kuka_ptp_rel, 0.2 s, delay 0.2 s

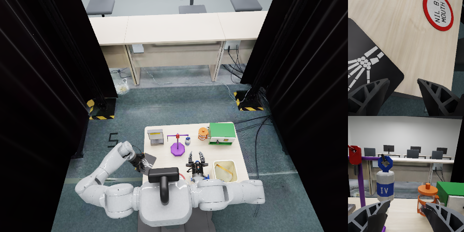R joints -81 -27 7 -123 23 -28 -80, 333 -200 204, 100 -4 -9, -4 -100 1, 52. L joints 62 -36 -37 -90 -8 41 -73, 284 178 66, -28 -43 -86, -87 -26 42, 41. Camera -155 -43 1414, 56 -1 -83, -5 -100 -2

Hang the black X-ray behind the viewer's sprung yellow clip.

R: GRIP(52.4)
L: PTP_REL {A1 6.27, A2 2.67, A3 -4.93, A4 3.11, A5 -11.39, A6 2.31, A7 2.52}
L: GRIP(40.0)
